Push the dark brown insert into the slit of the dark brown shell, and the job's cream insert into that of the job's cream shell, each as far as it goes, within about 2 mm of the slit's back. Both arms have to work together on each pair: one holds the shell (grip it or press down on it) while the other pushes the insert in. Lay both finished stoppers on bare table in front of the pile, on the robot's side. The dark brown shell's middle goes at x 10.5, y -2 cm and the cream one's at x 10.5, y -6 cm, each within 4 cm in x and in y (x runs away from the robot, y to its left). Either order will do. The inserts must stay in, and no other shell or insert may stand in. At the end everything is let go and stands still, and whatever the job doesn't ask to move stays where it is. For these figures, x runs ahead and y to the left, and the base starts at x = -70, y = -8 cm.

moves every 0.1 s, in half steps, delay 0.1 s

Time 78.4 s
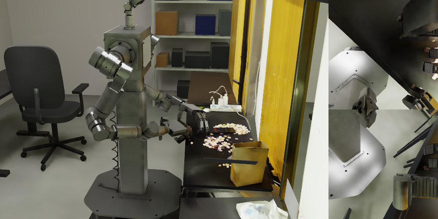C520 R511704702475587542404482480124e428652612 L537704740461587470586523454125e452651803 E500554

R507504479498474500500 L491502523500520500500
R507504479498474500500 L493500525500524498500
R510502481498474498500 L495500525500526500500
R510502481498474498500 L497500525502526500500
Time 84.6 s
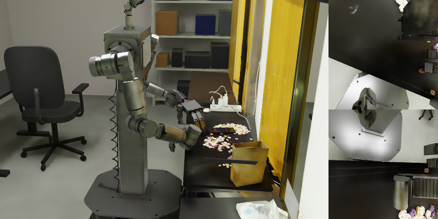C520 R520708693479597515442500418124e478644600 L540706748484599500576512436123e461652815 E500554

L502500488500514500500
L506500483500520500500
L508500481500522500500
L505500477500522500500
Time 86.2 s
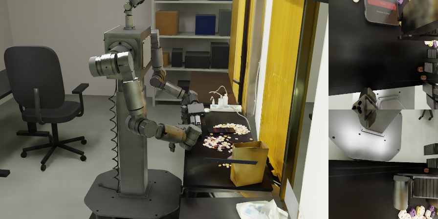C520 R520708693479597515443500418124e478644600 L542706736485599506544512411123e488649812 E500554

L500498502
L501494504
L501482504
L500472502
L498460502500496498500
L496452502500492498500
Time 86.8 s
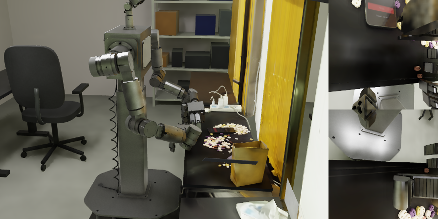C520 R521708693479597515442500418124e478644600 L541701737485599506545512412123e484650814 E500554

L491466507500478500500
L488480514500466500500
L489508509500480500500
L494530503
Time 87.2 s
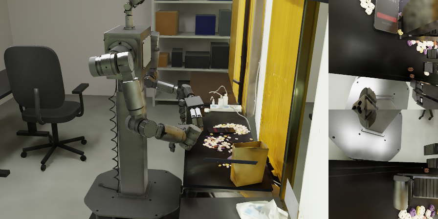C520 R521708693479597515442500418123e478644600 L539697739484599504559513420123e474651817 E500554

L498524500
L500514500
L500506500
hold
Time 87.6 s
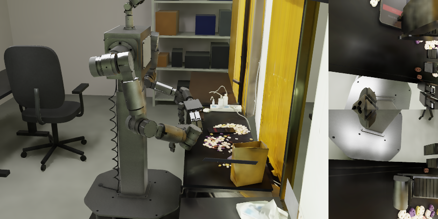C520 R521708693479597515443500418123e479644600 L539701739484599504559513420123e473652816 E500554

hold
hold
L501502496
L505504491
L505512491
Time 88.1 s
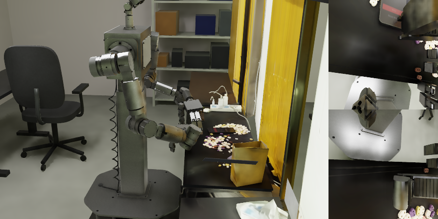C520 R521708693479597515443500418123e479644600 L539702739484599504559513420123e473652816 E500554

L503518494
L502516498
L500512500
L498510500
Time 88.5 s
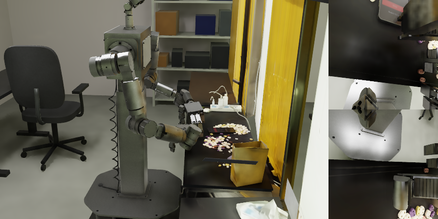C520 R521708693479597515443500418123e479644600 L540705738484599504559513420123e474652814 E500554

L496508501
L496506501
L496504501
hold
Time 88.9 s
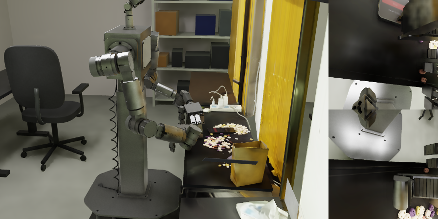C520 R521708693479597515443500418123e479644600 L540706738485599504559512420123e474652814 E500554

hold
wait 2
L502502500500502500500
L504502498500506500500
L506502497500510500500
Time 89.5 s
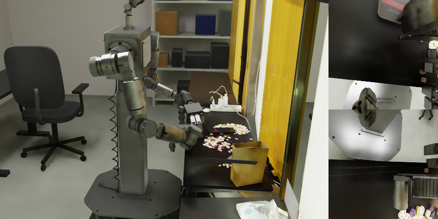C520 R521708693479597515443500418123e479644600 L540706737485599504558512419123e476651813 E500554

L509502495500514500500
L511502495502516500500
L509500495502516500500
L509500495500516500500
